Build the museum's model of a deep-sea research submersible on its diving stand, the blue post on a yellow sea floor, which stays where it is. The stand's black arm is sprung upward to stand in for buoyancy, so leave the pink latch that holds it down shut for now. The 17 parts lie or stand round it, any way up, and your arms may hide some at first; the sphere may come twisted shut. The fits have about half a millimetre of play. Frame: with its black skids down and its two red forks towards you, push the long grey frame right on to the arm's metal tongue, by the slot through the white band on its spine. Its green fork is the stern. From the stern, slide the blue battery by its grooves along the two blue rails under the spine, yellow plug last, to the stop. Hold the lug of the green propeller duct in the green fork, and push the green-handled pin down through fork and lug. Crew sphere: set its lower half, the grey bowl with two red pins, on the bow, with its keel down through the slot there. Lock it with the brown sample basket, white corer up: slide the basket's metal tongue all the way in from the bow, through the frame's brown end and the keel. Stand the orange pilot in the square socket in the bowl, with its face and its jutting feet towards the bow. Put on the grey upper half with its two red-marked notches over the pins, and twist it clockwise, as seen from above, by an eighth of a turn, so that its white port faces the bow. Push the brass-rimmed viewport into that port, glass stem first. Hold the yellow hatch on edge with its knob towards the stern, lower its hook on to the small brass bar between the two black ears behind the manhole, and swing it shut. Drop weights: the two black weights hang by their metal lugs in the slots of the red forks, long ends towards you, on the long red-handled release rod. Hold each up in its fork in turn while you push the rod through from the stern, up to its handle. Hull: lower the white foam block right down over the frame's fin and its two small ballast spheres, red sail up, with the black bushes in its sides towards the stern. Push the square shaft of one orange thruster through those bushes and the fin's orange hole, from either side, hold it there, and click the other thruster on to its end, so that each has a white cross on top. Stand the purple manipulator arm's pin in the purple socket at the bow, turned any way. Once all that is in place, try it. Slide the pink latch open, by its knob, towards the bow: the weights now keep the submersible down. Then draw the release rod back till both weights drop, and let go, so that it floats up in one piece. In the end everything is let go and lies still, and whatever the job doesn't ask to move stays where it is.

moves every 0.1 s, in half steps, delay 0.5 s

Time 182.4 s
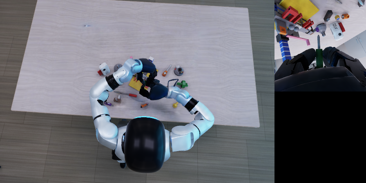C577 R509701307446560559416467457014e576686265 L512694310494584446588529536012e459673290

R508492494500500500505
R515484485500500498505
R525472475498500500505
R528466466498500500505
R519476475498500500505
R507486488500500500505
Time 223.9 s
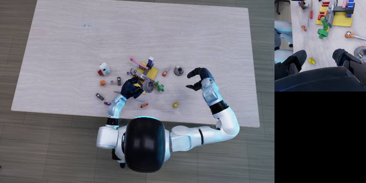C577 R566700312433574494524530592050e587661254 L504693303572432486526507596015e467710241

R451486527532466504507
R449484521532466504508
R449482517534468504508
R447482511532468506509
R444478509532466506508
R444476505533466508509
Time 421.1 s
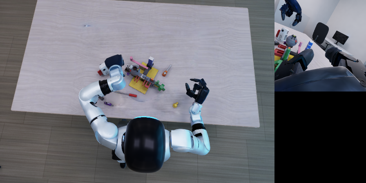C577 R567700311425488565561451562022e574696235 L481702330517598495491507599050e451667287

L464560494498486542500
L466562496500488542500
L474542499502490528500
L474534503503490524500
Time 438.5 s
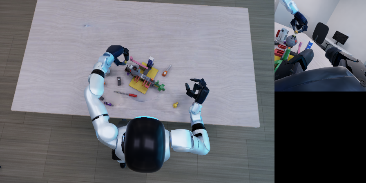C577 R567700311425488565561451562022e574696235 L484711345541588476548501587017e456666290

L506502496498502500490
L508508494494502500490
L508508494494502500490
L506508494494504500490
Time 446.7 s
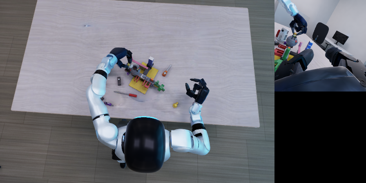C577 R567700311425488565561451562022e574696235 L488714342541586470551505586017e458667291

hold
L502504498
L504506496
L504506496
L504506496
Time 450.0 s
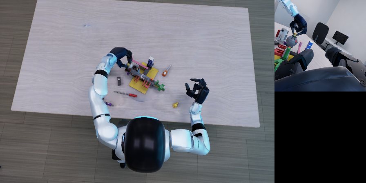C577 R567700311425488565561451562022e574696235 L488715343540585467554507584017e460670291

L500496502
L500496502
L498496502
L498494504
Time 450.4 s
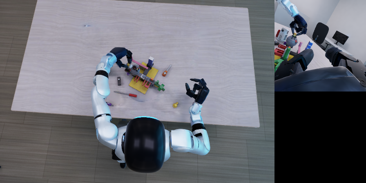C577 R567700311425488565561451562022e574696235 L488715342541585466555507583017e462672291

L500496502
L500496502
L500496502
L500496502
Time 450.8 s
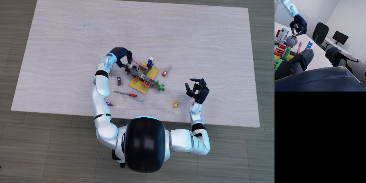C577 R567700311425488565561451562022e574696235 L488715343541585466555507583017e462672291

L498496502
L500496502
L500496502
L498496502
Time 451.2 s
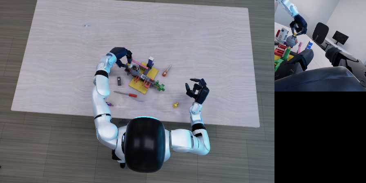C577 R567700311425488565561451562022e574696235 L488715342541585466555507583017e462672291

L498496502
L498496504
L498496504
L496494504
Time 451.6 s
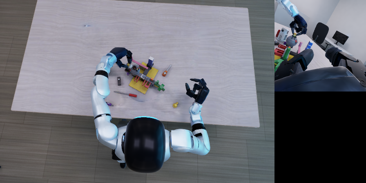C577 R567700311425488565561451562022e574696235 L488715342541585466555507583017e462672291

L498496502
hold
L500496502
L500496502
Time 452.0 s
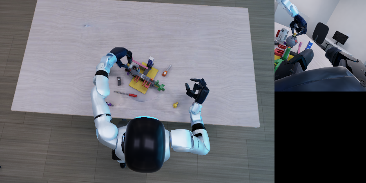C577 R567700311425488565561451562022e574696235 L488715343540585466555507583017e462672291

L500496502
L500496502
L500496502
L500496502
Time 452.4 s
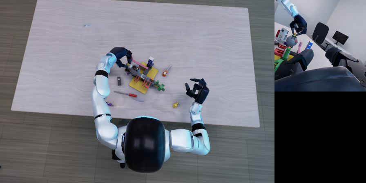C577 R567700311425488565561451562022e574696235 L488715343540585466555507583017e462672291

L498496502
L498496502
L496492506
L494490506
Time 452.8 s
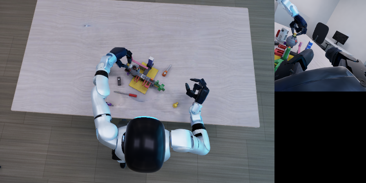C577 R567700311425488565561451562022e574696235 L488715342541585466555507583017e462672291

L494488508
L494490506
L496494504
L498496502
L502500500e488490499
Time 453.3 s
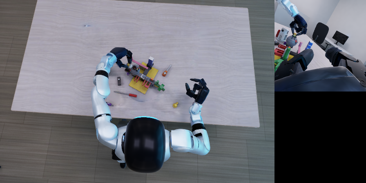C577 R567700311425488565561451562022e574696235 L488715343540585466555507583017e462673291

Le486490499
L502500500e486488499
Le484488499
Le486488499
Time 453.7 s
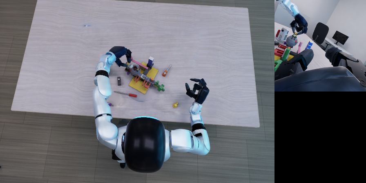C577 R567700311425488565561451562022e574696235 L487714343540585466555507583017e463674291

Le490490501
L498496502
L498496502
L498496502
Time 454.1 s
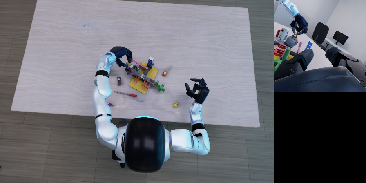C577 R567700311425488565561451562022e574696235 L488714343541585466555507583017e463673291

L498496502
L498496502
L498496502
L498496504
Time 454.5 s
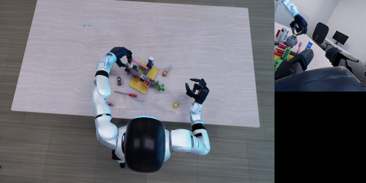C577 R567700311425488565561451562022e574696235 L488714343541584466555507583017e462673291

L496496504
L496496504e496494500
L498496502e492492500
hold
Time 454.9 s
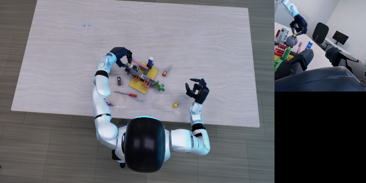C577 R567700311425488565561451562022e574696235 L488714343542584466555506583017e462673291

hold
L500498500502498498490
L502498498
hold
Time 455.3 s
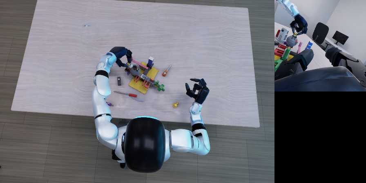C577 R567700311425488565561451562022e574696235 L488714343541585466555506583017e462673291

L504500500
L504500500
hold
L502500500
L502500500
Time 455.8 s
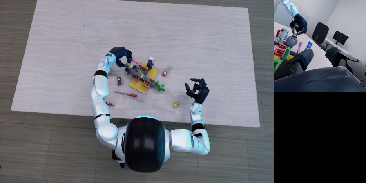C577 R567700311425488565561451562022e574696235 L488714343542585467554506584017e461672291

hold
L504500498
L504502498
L504502498
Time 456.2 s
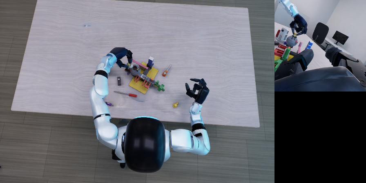C577 R567700311425488565561451562022e574696235 L488714342542584467554505584017e460671291

L506502498
L506502498
L500500500500500500490
hold
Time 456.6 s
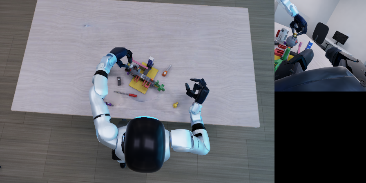C577 R567700311425488565561451562022e574696235 L488714343543584468554505584017e460671291

hold
hold
L498500502
L496502502
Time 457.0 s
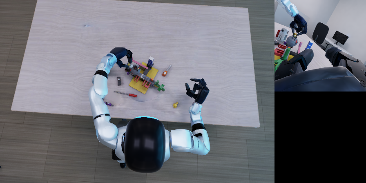C577 R567700311425488565561451562022e574696235 L488715343543585468553505585017e460671291

L494500504500502502490
L492500506
L492500506
L490498509500500500490
L490498507
L490500507
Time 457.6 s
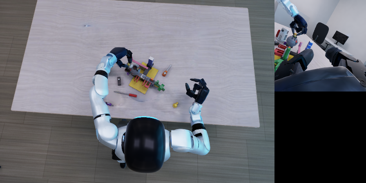C577 R567700311425488565561451562022e574696235 L488715343542585467554506584017e461672291

L494500504
L498502504
L498502502
hold
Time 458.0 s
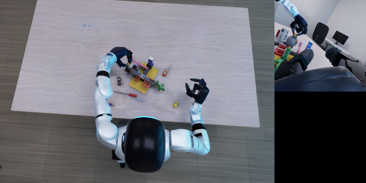C577 R567700311425488565561451562022e574696235 L488715343540585466556506583017e465675291

hold
hold
hold
hold
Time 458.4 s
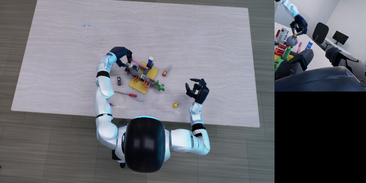C577 R567700311425488565561451562022e574696235 L488715343540585467555506583017e465675291

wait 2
L500502500
hold
L502502498
L504502498
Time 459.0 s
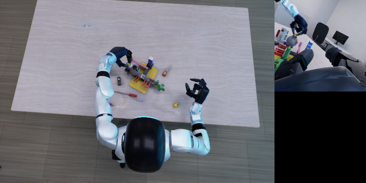C577 R567700311425488565561451562022e574696235 L488715343541585467555506583017e465676290

L504502498
L504502498
L506504496
L506504496
L508504496e474478501
L508504494e474476501
L508504494e472476502
L500500500500500500490
L500500500500500500490
L496498502
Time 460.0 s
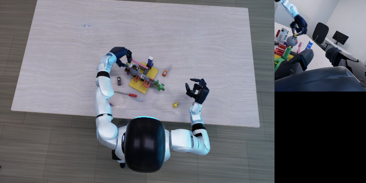C577 R567700311425488565561451562023e574696235 L488715344542585467554506584017e465675290

L498498500
hold
hold
L500494500500504502490
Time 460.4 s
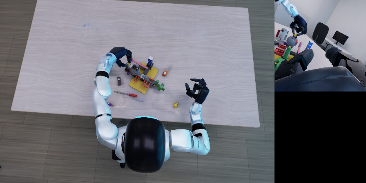C577 R567700311425488565561451562023e574696235 L488715344542585468553505585017e463675290

L502488500498506502490
L502490500498506502490
L500490502
L498492504
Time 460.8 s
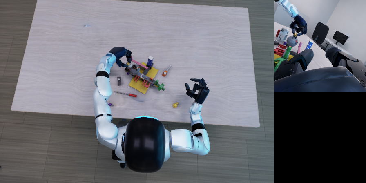C577 R567700311425488565561451562023e574696235 L487715344543585468553505585017e464675290

L500494502
L502496502
L502496502
L502496502
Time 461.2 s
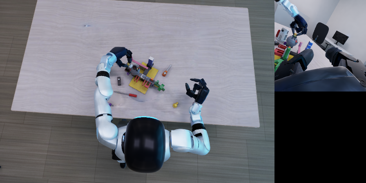C577 R567700311425488565561451562023e574696235 L488715343541585466555507583017e465675291

L502496502
L502496502
hold
hold
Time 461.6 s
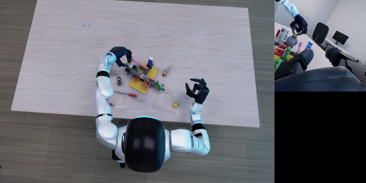C577 R567700311425488565561451562023e574696235 L487715343541585467555506584017e465675291

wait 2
L502500500
L504502500
L504502500
L504504500
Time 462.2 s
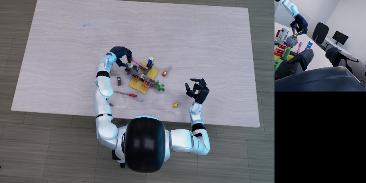C577 R567700311425488565561451562023e574696235 L488714343541585467555506583017e465675291

L504504500
L502504498
L502504498
L502504498
L504504498e472482500
L504504498e470480500
L502504498e470480500
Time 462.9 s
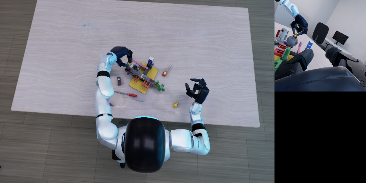C577 R567700311425488565561451562023e574696235 L489714343541585466556506583017e466675291

L504504496e470482500
L504504496e476482499
L510508493e486486501
L508506496
L506506496
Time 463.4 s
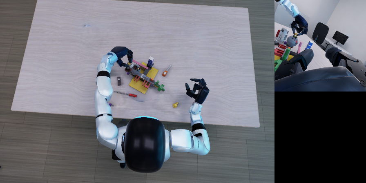C577 R567700311425488565561451562023e574696235 L489714343541585466556506583017e465674291

L500500500500500500490
hold
hold
hold
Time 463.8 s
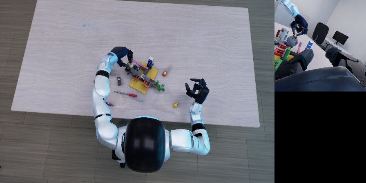C577 R567700311425488565561451562023e574696235 L489715343540586467555506583017e462673291

hold
L500500500
L496498502
L496498502
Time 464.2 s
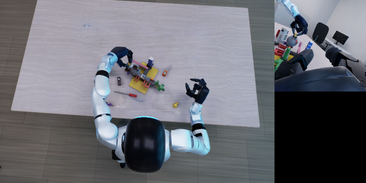C577 R567700311425488565561451562023e574696235 L489715343539586467555507583017e462673291

hold
hold
hold
hold
